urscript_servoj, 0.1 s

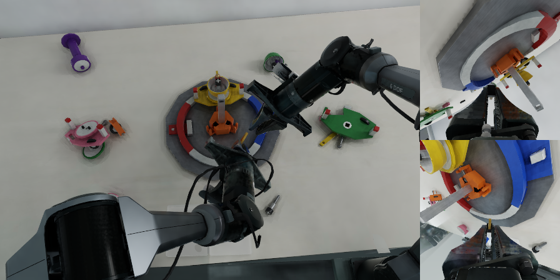R joints 12 111 -69 44 63 10, 314 -95 100, -13 61 -78, -41 -75 -52, 13. L joints -68 121 -62 83 48 84, 279 -52 72, 82 -10 -56, 44 73 52, 12. Camera 2 0 695, 43 2 -90, -4 -100 -4
servoj([0.2087, 1.9457, -1.2051, 0.7692, 1.0951, 0.1813]) # right
rq_move(221) # right
servoj([-1.1878, 2.1129, -1.0887, 1.4513, 0.8369, 1.4694]) # left
rq_move(225) # left

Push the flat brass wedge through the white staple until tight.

servoj([0.2120, 1.9433, -1.2069, 0.7741, 1.0967, 0.1745]) # right
rq_move(224) # right
rq_move(255) # left
